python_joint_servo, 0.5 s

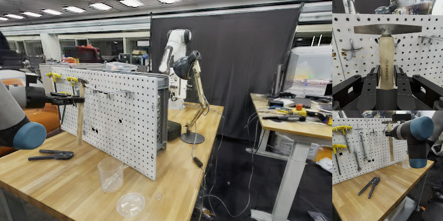R joints -163 -60 130 -237 -127 7, 541 150 311, 92 -34 -18, -35 -94 0, 24. Camera 157 -445 468, 84 45 -30, 48 -88 2
arm.servo_j([-2.845, -1.051, 2.269, -4.141, -2.214, 0.128])
arm.gripper.move(0.024)

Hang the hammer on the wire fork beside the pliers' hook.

arm.servo_j([-2.876, -1.013, 2.234, -4.151, -2.185, 0.119])
arm.gripper.move(0.000)
